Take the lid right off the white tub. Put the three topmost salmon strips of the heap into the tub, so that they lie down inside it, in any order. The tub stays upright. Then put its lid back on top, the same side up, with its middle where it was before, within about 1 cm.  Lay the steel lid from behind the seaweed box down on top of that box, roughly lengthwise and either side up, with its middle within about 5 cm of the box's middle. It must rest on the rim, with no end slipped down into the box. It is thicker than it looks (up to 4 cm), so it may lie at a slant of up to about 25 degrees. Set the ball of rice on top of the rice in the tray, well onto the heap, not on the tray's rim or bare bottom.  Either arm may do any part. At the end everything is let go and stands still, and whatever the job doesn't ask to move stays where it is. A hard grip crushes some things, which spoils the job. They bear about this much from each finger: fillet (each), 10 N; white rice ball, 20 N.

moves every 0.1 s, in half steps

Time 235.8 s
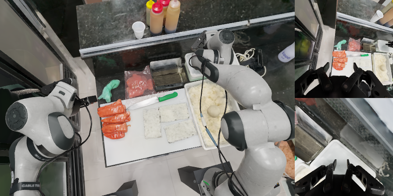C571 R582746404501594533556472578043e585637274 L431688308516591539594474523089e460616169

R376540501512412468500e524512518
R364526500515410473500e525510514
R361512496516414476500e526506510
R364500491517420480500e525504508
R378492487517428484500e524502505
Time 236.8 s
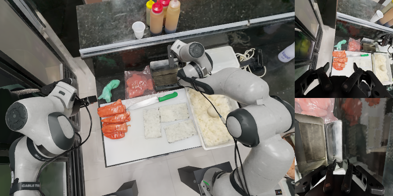C571 R546749405492588546486453587043e590641278 L431688308516591539594474523089e460616169

R493500487500490500500
R493500487500492500500
R492500487500492500500
R493498489
R497498491
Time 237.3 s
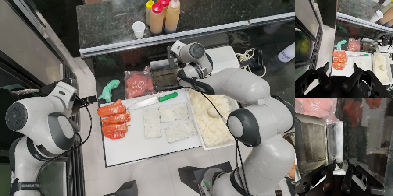C571 R546749404491588546483453587043e591641278 L431688308516591539594474523089e460616169

R500496494
R501496496
R503494497
R503494497
R503494497
R503496497
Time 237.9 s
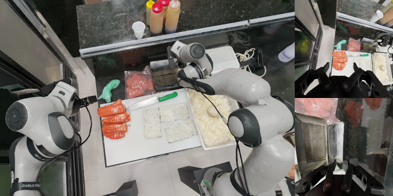C571 R545749404490588546482453586043e591641278 L431688308516591539594474523089e460616169

R501498496
hold
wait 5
R500510508
R498522514502502501500
R494542525504500501500
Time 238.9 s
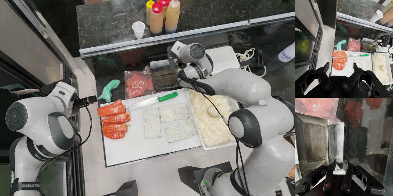C571 R545749403490588546482453586043e591640278 L431688308516591539594474523089e460616169

R491562537
R486572540
R483574543506502502500
R483564541506502502500
R484554537
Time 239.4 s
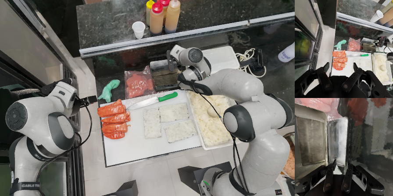C571 R546759405490588546481453586043e590646282 L431688308516591539594474523089e460616169

R485534533
R488520532
R489512528
R490508526
R490510524
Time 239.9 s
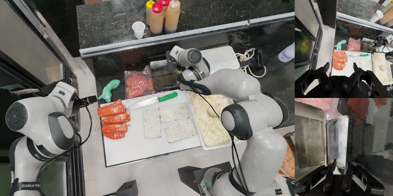C571 R545762406490588547481452586043e589648284 L431688308516591539594474523089e460616169

R490510524
R492512520
R493510515
R497506510
R498500506
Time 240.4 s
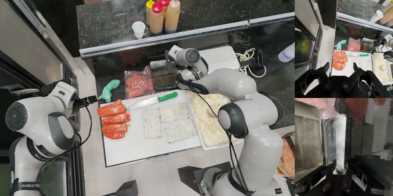C571 R544763409490587548482451585043e588650286 L431688308516591539594474523089e460616169

R502496501
R503496499
R503496499
R503494499
R503496499
R503496499
R503496499
R503496499
R503496499
R503500499
R503506499
R503516499496500499500
R501526496
R501536496
R502544494494500498500
R499546496494500498500
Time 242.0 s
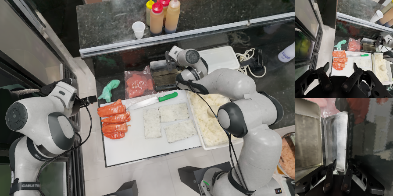C571 R545766408490588547482452586043e588652286 L431688308516591539594474523089e460616169

R495544496494500500500
R494534498
R494524498
R494520498
R494518498
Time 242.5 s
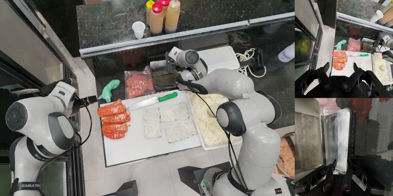C571 R545769409490588546483453586043e588653288 L431688308516591539594474523089e460616169

R495516496
R495516496
R495516496
R495512496
R495510496
R495510494
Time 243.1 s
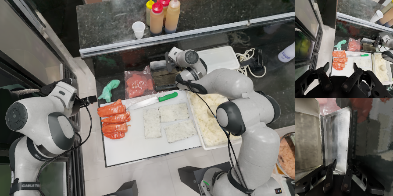C571 R545770409491588546483453587043e588654288 L431688308516591539594474523089e460616169

R495510494
R497508495
R497508495
R497508495
R497508495
R497508495
R497508495
R497508495
R497508495
R497508495498498499460
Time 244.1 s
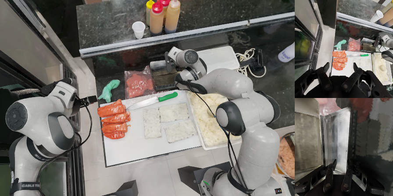C571 R544770409491588546482453587042e588654288 L431688308516591539594474523089e460616169

R497508495498498499460
R499510496498500499460
R502512494498500499460
R504512495498500499461
R504512493498500499461
R504512493
R504512493
R504512493
R504512493
R504510487
R507510479
R505506470
R506500462
R506496454
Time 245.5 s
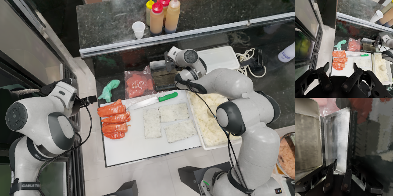C571 R544769409491588546482453587038e588654288 L431688308516591539594474523089e460616169

R506494445
R508492440498500499463
R509492436498500499465
R512490435498502499467
R514488435498502499469
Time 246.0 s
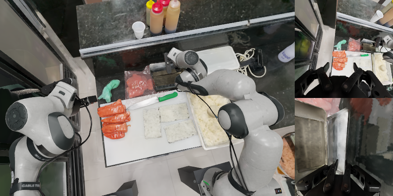C571 R543766405490588546481453586029e588650285 L431688308516591539594474523089e460616169

R514482442498502499471
R514474448498502499473
R514468454500502500475
R512462460500502500477
R513444466500504500478
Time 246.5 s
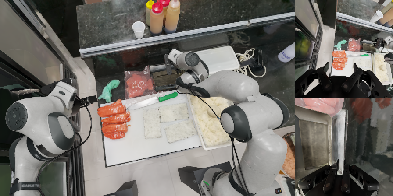C571 R543763401490589545481454587019e588646282 L431688308516591539594474523089e460616169

R512428474500504500480
R513420479500504500482
R516418482500502500487
R518432483500502500491
R520444483503500499491
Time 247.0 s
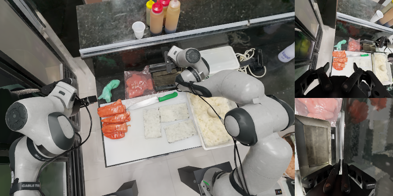C571 R542756400490589544482455587009e589642279 L431688308516591539594474523089e460616169

R520456483503500499491
R520464483
R519464485
R519464485
R516464488
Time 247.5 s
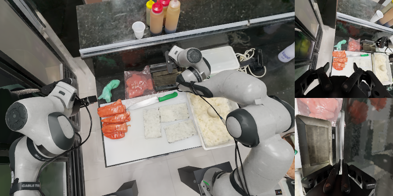C571 R543754399490589544482455587009e590641278 L431688308516591539594474523089e460616169

R511468491
R504478493
R501490496
hold
R497506503
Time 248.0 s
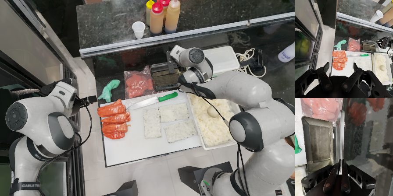C571 R545750397491589545482454587009e591637275 L431688308516591539594474523089e460616169

R498506508
R497504510
R497504510
R497504510
R497504510
R497504510
R497504510
R495502509
R495500509
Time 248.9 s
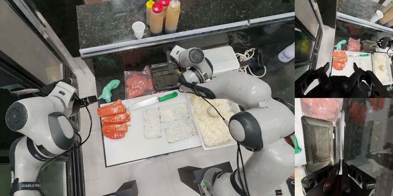C571 R545751397491589545482454587009e591638275 L431688308516591539594474523089e460616169

R496500505
R497500503
hold
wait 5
R497488497501504496492
R494476494504506493492
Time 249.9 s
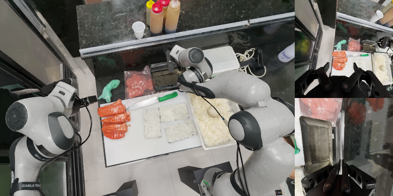C571 R544751398490589545482454587009e590638276 L431688308516591539594474523089e460616169

R486448485509516484492
R484422476513524477492
R485402462521530473492
R488392450527536473492
R503408438538536480492
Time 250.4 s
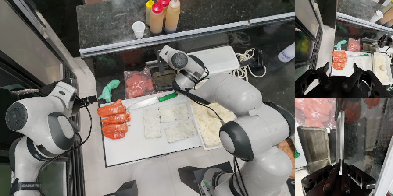C571 R536739396506583556484445582009e580634268 L431688308516591539594474523089e460616169

R519438439531530487492
R530460430535528494492
R539472443530524499492
R540484437535522501492
R540488439534518504492
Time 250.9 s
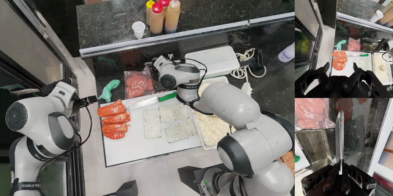C571 R535735387516569571491430570009e576629259 L431688308516591539594474523089e460616169

R538496430542518507492
R536492438539514508492
R537498440543508511492
R541502444548504513492
R547510450552496514492
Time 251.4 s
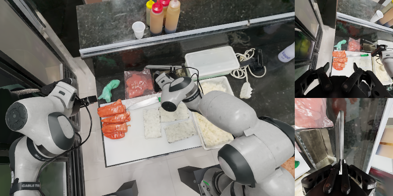C571 R538739378515550585496414551009e574627254 L431688308516591539594474523089e460616169

R546518454552490514492
R543520457552486514492
R537522461552484516492
R525518468543486516492
R512514474534486513492
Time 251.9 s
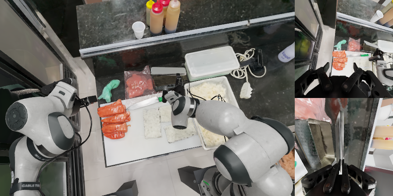C571 R545747372506525597497403526009e572628255 L431688308516591539594474523089e460616169

R503502484524490510492
R499490491516494509492
R497482495510496507492
R497478497508496507492
R497478497508496507492
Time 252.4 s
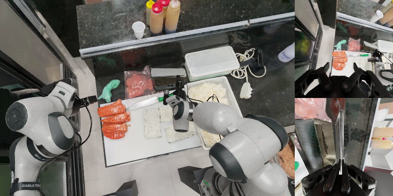C571 R545749371503520598498402521009e569630257 L431688308516591539594474523089e460616169

R499478497508496507492
R500482494506498506492
R502486492
R502488492
R502490494
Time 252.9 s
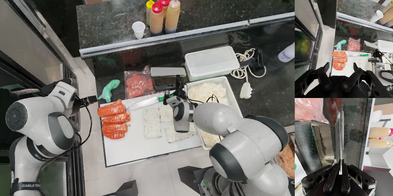C571 R545747371501517598501402517009e570629257 L431688308516591539594474523089e460616169

R503492497
R503496499
hold
hold
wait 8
R501512496505500497492
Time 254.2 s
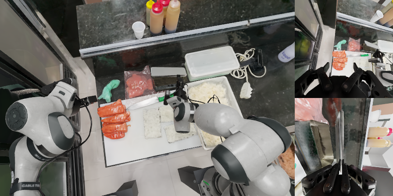C571 R545746370501517599501401517009e570629256 L431688308516591539594474523089e460616169

R504520493509500499492
R509536486515500498492
R511550478520502498492
R506556481517500499492
R500558485515500500492
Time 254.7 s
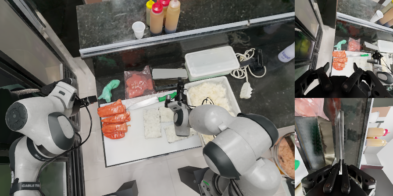C571 R548751367501508600499400508009e565633259 L431688308516591539594474523089e460616169

R497552489510502503492
R496546492506502502492
R495542494
R497544495
R497544495
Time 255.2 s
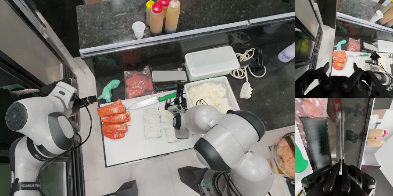C571 R548756366500504600499400504009e561638263 L431688308516591539594474523089e460616169

R498546493
R497540495
R497538495
R497536497496504501514
R499534497496504501514
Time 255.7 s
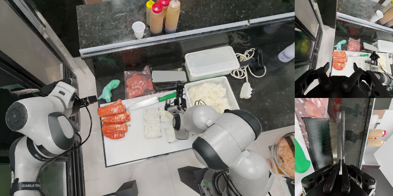C571 R548757365500503600499400503009e560640264 L431688308516591539594474523089e460616169

R499532497496506501513
R500526500497504501511
R499512504
R501502504
R503494505
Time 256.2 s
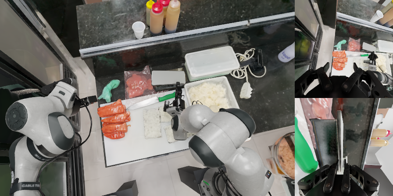C571 R547762365501505600499400505022e557643266 L431688308516591539594474523089e460616169

R503492503
R504492501
R504494499
R503494497
R503500497500500500508
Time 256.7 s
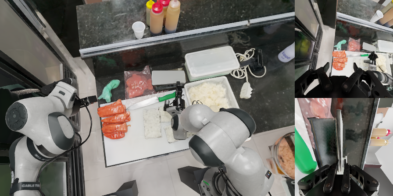C571 R547762365502505600500400505024e558643266 L431688308516591539594474523089e460616169

R501504496500500500508
R501508496500500500505
R501512496
R501512498
R501510498
R501510498
R501508498
R501508498
R501508498
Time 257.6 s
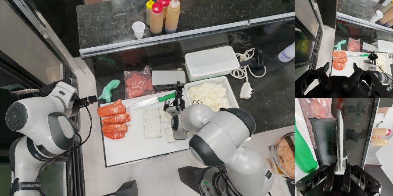C571 R547762365502505600500400505031e558643266 L431688308516591539594474523089e460616169

R501508498
R500506500
hold
hold
hold
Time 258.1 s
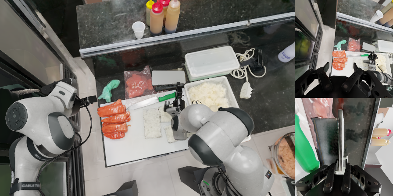C571 R547764365502505600500400505031e557644267 L431688308516591539594474523089e460616169

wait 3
R500498485
R500498473
R500492454
R499486435
R501452429496500499514
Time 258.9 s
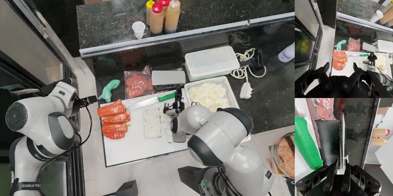C571 R547764361503505600500400505033e558643265 L431688308516591539594474523089e460616169

R502416432492502500514
R510386442475508499511
R516372448457516497500
R521366452445518495500
R525362453442518497500
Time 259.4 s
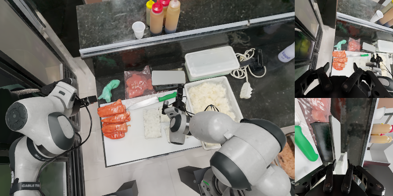C571 R548750355514523596501403523045e570627252 L431688308516591539594474523089e460616169

R526388456453512498500
R525418460463508499500
R520458464476502497500
R513488471484498497500
R510502476489496496500
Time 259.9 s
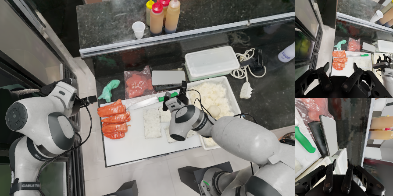C571 R550736352520539590504408539045e585618237 L431688308516591539594474523089e460616169

R508506481490496497500
R507504483492496498500
R505502485494496498500
R504498487496496499500
R503494490
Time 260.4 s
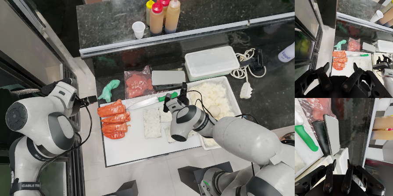C571 R551738350519541589502409542045e585618237 L431688308516591539594474523089e460616169

R500492494
R499494497
R496496499
hold
R495502503
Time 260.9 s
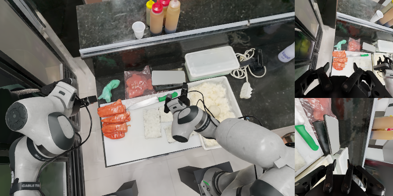C571 R552737349519542589502409542045e587617235 L431688308516591539594474523089e460616169

R495502503
R497502503
R499502504
R499502504
R499504502
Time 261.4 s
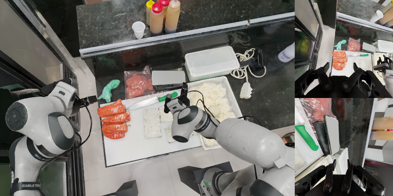C571 R551737349518542589501409542045e587617235 L431688308516591539594474523089e460616169

R499504502
R499504502
R499504502
R499504502
R499504502
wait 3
R499498504
R499498504
